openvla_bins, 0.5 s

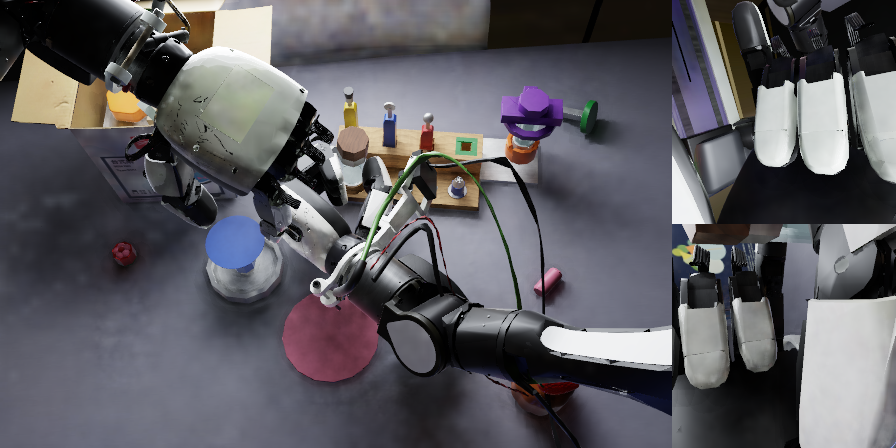R 17 -68 782, 23 -32 92, 95 28 -14, 26, tips 40 97 68, 43 45 73, 22 73 5, 37 71 -9, 48 71 -25. L -78 -3 588, -14 93 35, 95 22 -20, 41, tips 44 -105 71, 44 -38 74, 22 -72 11, 34 -72 -3, 47 -70 -18. Camera 712, -8 -47 -88

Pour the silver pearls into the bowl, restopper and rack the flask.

126 131 130 122 128 128 49 128 128 128 128 128 128 128 128 128 128 128 128 128 128 128 128 128 128 128 128 128 128 128 128 128 128 128 128 128 128 128 128 128 128 128 128 128
